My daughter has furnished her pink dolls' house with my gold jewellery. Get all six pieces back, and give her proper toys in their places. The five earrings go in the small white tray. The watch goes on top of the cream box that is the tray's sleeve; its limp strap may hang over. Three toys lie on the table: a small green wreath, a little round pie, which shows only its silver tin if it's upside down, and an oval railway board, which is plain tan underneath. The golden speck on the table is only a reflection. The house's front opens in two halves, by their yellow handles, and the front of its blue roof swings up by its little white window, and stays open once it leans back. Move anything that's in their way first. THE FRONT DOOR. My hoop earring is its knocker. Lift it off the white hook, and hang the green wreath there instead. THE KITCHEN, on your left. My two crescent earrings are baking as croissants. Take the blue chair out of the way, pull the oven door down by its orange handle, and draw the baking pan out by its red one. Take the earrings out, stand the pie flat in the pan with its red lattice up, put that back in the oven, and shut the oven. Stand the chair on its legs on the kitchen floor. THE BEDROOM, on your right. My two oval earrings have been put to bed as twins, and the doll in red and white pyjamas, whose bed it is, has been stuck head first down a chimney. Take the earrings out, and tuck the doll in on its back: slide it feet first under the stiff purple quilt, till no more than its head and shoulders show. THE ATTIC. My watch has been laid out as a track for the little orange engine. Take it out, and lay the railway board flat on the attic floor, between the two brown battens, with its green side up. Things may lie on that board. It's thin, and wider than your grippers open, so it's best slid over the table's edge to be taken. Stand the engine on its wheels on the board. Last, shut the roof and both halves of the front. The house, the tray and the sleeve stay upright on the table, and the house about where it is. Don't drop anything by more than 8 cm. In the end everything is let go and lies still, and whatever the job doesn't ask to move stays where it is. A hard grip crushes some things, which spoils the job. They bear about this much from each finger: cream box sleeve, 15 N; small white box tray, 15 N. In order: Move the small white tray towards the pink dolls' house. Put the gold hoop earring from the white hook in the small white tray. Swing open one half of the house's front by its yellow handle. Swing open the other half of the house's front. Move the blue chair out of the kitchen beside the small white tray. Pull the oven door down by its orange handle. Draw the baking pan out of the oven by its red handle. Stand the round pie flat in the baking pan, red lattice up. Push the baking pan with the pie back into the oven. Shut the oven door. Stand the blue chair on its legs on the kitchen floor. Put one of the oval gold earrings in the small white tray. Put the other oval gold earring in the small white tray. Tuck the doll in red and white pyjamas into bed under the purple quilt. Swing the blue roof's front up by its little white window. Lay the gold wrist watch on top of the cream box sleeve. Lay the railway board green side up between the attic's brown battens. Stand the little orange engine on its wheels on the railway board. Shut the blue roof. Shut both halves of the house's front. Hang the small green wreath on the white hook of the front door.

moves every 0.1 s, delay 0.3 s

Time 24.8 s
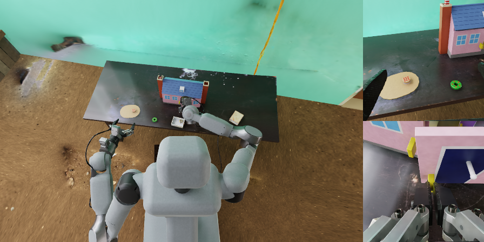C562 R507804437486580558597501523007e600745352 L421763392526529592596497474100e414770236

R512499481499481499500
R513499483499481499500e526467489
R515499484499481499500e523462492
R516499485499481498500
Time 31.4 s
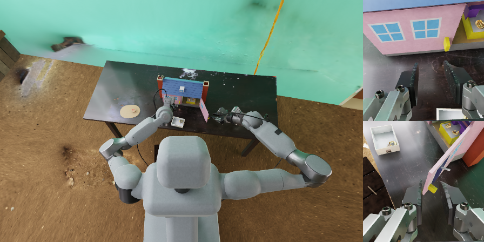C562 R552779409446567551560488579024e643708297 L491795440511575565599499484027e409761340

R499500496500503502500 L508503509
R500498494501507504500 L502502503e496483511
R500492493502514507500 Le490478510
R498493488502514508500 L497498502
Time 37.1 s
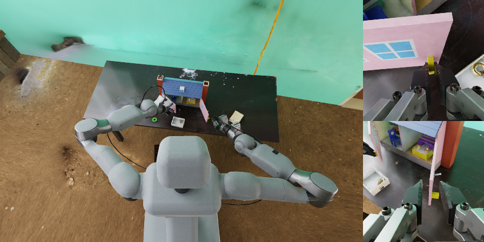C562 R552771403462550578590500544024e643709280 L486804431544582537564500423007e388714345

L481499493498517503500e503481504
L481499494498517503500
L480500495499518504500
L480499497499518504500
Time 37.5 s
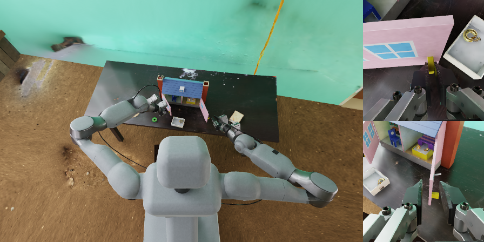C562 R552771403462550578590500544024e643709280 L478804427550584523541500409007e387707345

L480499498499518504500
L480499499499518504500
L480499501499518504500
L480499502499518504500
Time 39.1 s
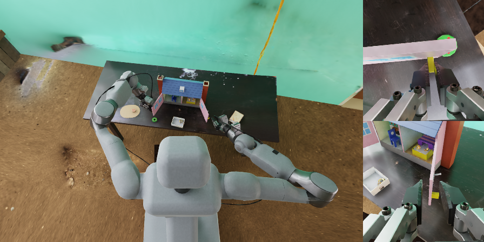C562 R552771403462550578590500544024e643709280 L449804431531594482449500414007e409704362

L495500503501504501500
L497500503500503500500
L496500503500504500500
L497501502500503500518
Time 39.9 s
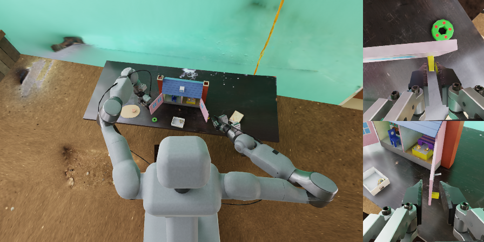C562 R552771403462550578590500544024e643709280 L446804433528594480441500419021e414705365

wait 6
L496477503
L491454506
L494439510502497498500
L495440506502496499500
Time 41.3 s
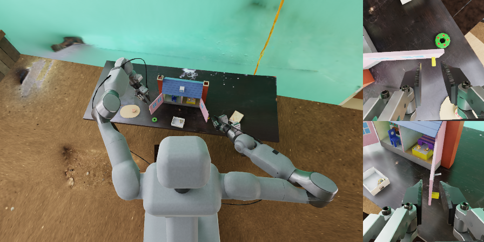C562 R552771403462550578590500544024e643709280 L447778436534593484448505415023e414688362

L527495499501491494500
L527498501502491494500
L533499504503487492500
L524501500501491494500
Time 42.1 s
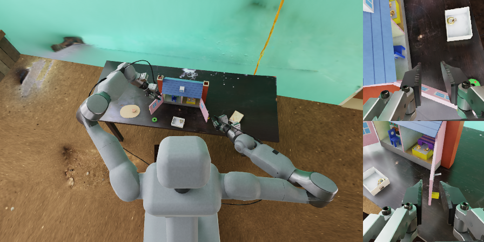C562 R552771403462550578590500544024e643709280 L470772439555583506483518403023e405678353

L517511501503484490500e477515486
L516513500502485490500e478519487
L515515499502485490500
L514515500502485490500
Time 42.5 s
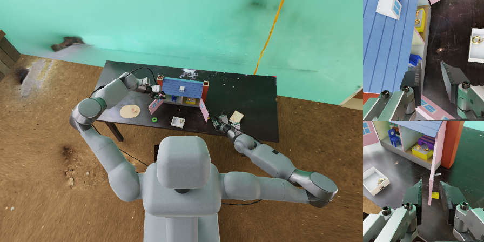C562 R552771403462550578590500544024e643709280 L478775442563574525510525404023e397681349

L511517499502485490508
L510518500502484490508
L510518500502484490508
L510518500502485490500
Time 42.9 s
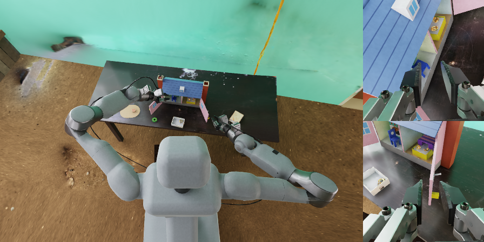C562 R552771403462550578590500544024e643709280 L482780444565563543535526410026e391688345

L508518500502485490500e493530498
L506519500502485490500e495533499
L506519500503485489505
L506519501503484489505
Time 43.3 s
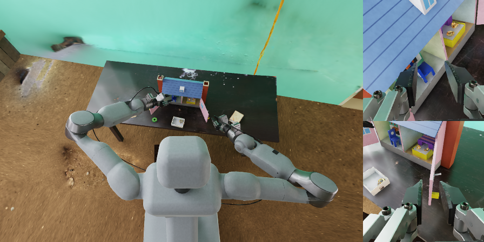C562 R552771403462550578590500544024e643709280 L484785447560551561559522423033e388697345

L506521500502484490510
L508521500502485490508
L506520501501487491505
L505518500501489492500
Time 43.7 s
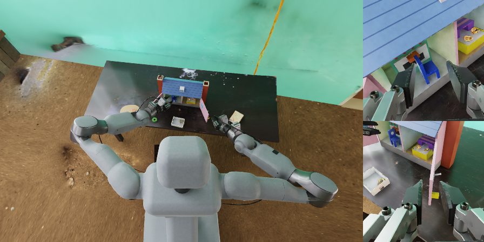C562 R552771403462550578590500544024e643709280 L485791449551538577579515441040e388709346

L502513502502490494500e508526504
L503510499500495497500e504518501
L502508500500496497500
L500507503501494496500
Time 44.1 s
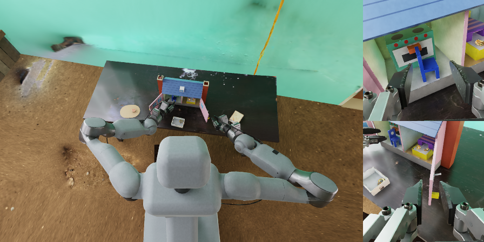C562 R552771403462550578590500544024e643709280 L487797450540531586590507456044e393719349

L502510501501493496500
L502510501501493496500
L502509501501494496500
L501507500500497498500
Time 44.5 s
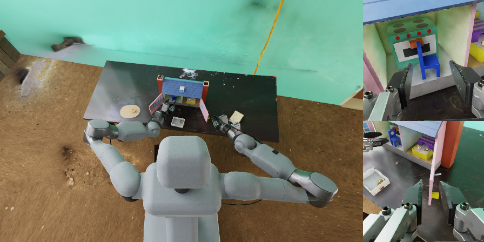C562 R552771403462550578590500544024e643709280 L486799451535528590593503463044e395724350

L501504499e499507497
Le498505497
L500502499
L500502499
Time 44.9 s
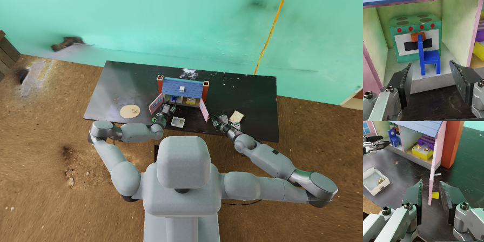C562 R552771403462550578590500544024e643709280 L487801451531526592595500468044e397728351

L500502499
L500502499
hold
hold
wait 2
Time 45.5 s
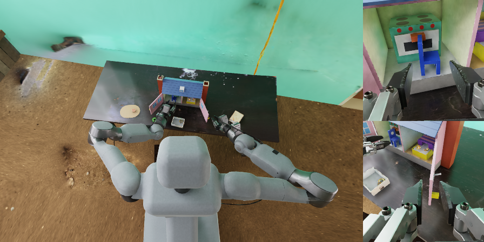C562 R552771403462550578590500544024e643709280 L487801451531526591595500468044e397729351

L502502508
L504503514500499500500
L505503516
L505502513
L503503510e505510500
L503502509e503510499
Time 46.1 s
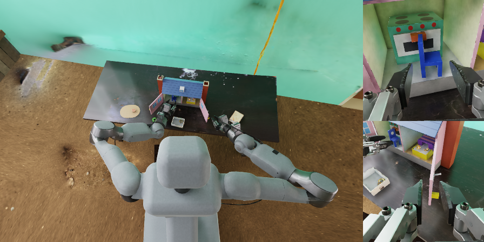C562 R552771403462550578590500544024e643709280 L488802455530526592595500469044e399731352

L502502508
L503501508
L503501506
L502501504
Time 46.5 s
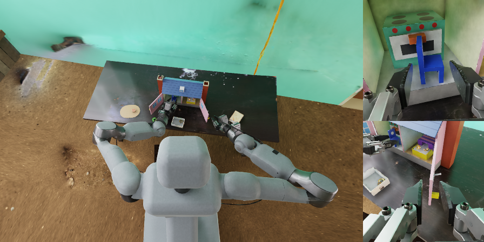C562 R552771403462550578590500544024e643709280 L489803459530526592595500469044e401733353

L502501504
L502500503500499500494
L502500502500499500494
L502500501500500500488
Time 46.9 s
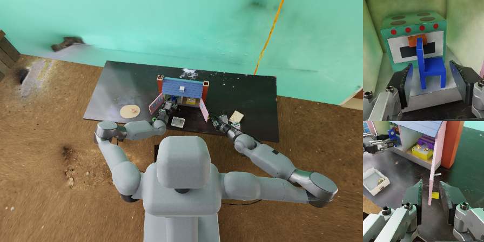C562 R552771403462550578590500544024e643709280 L489804461530526592595500469044e402734353

L501500500500500500488
L501499500500500500488
L501499500500500500491
L501499500500500500493
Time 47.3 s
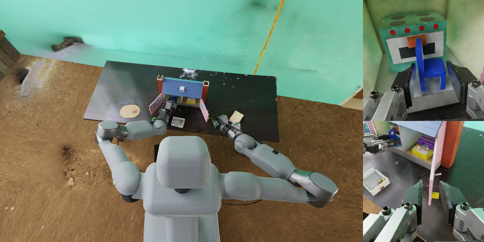C562 R552771403462550578590500544024e643709280 L490804461529526592595500469032e403734354

L501500500500500500494
L501500500500500500494
L500499500500500500504
hold
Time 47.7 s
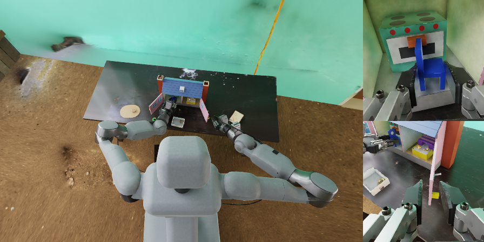C562 R552771403462550578590500544024e643709280 L490804461529526592595500470030e403734354

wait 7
L498497486
L497493471
L500496476
L514501480e498509495
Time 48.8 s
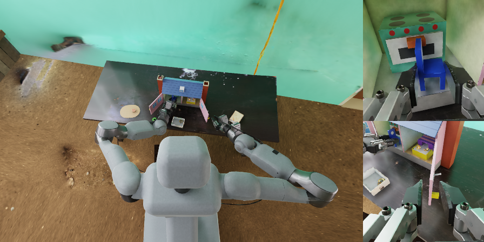C562 R552771403462550578590500544024e643709280 L489803459529526592595500470030e402734353

L522503478e505515498
L523507478
L526508482499500499500
L524507487
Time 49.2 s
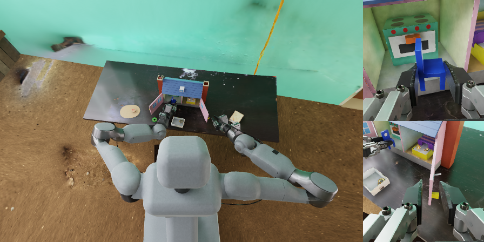C562 R552771403462550578590500544024e643709280 L492803449529526592595501470030e400735351

L526508486
L520506489
L513505492e507512500
L509508495e505512498
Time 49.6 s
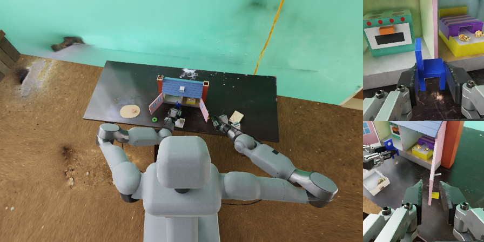C562 R552771403462550578590500544024e643709280 L500804444528526592596500471030e404739352

L505511497
L505510498
L504508498500499500500
L504508498
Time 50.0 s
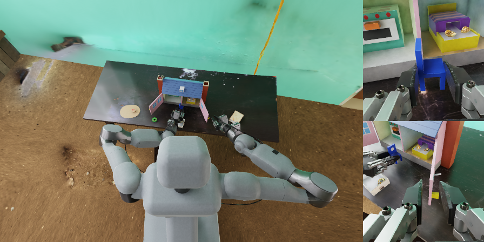C562 R552771403462550578590500544024e643709280 L503807442528526592596500471030e406742353

L505509497
L503507497
L502506498
L502505498
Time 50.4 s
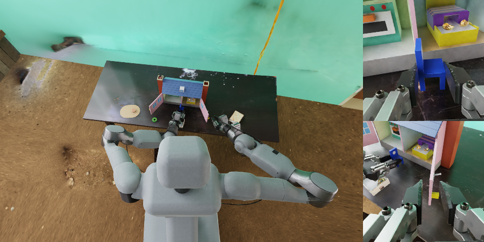C562 R552771403462550578590500544024e643709280 L505809442527526593596500472030e408744353

L502504498
L502503498
L502502498
L502502498
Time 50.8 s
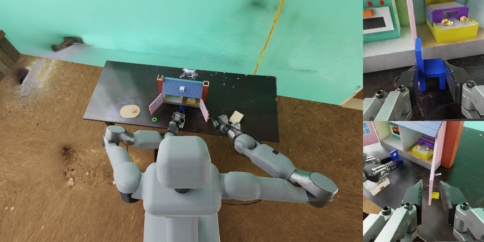C562 R552771403462550578590500544024e643709280 L504811442527526593596501472030e409745353

L501502499
L501501500500500500514
L501500500500500500513
L501500499500500500510
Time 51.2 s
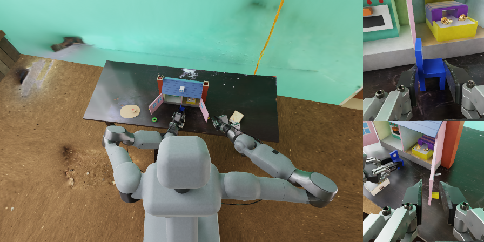C562 R552771403462550578590500544024e643709280 L505811441527526593596500472030e409745353

Le498503497
hold
hold
hold
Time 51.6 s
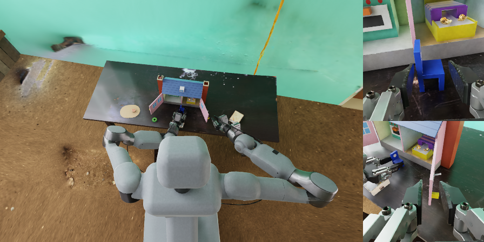C562 R552771403462550578590500544024e643709280 L505811441527526593596501471042e409745353

hold
hold
hold
hold
hold
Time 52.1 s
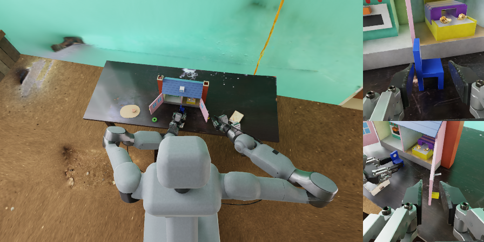C562 R552771403462550578590500544024e643709280 L505811441527526593596500472042e408746352

L496497487
L493493474
L490483476497499500494
L489472484495498500494
L485462512495497500500e481482494
L482462532494496500500e485482496
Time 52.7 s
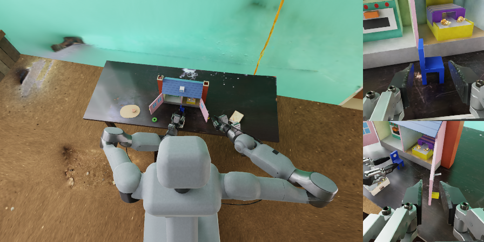C562 R552771403462550578590500544024e643709280 L502809434526529592596501472041e404743350

L480468539495495500500
L483474535497496501500
L484483530497497501500
L488487522498497500500
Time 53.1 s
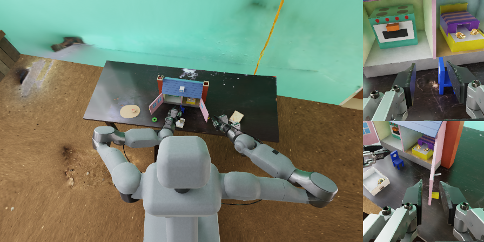C562 R552771403462550578590500544024e643709280 L495797442521538590597499477037e398737349

L490493518498497501500e501500500
L492500516498498501500e502503500
L493502515498498500500
L493504512498498500500
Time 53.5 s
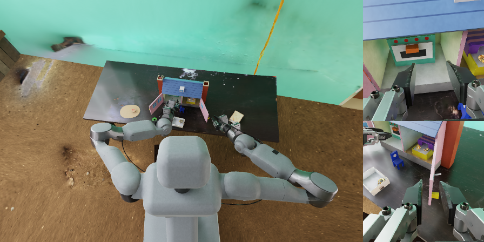C562 R552771403462550578590500544024e643709280 L491793451517542589598500481037e398733350

L496501511498499500500
L496499510
L497497509499499500500
L497499508
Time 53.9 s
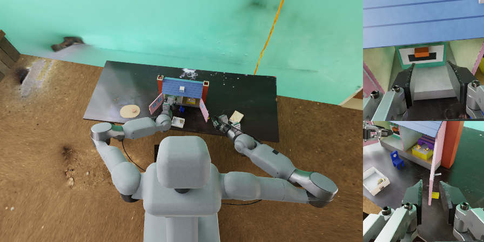C562 R552771403462550578590500544024e643709280 L488795456515545588599500483037e399734351

L498498508
L497499507499499500500
L498499505
L501496503
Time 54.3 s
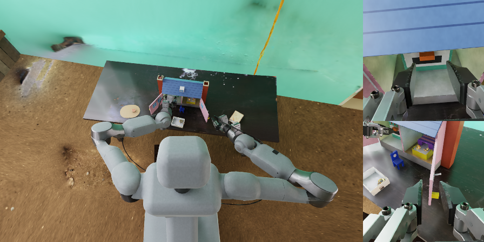C562 R552771403462550578590500544024e643709280 L487795459514546587599500484037e399733351

L501498501
L501498501
L501498501
L501498501
